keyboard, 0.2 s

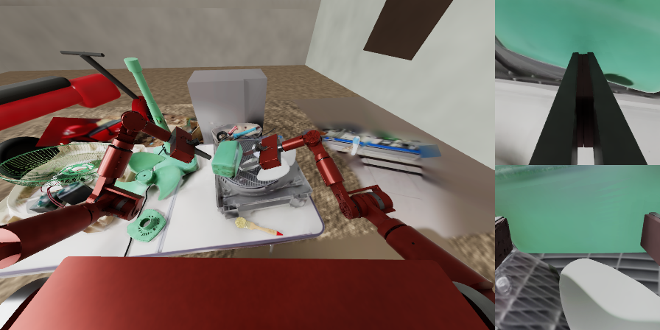R -13 453 468, -86 50 11, 12 0 99, 76. L -186 453 487, 63 75 22, 33 0 -94, 0. Base. Head 0 46. Camera 609, 0 72 69, 100 0 0

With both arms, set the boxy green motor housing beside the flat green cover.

R> a12 f7 x1 L> d10 f8 s1
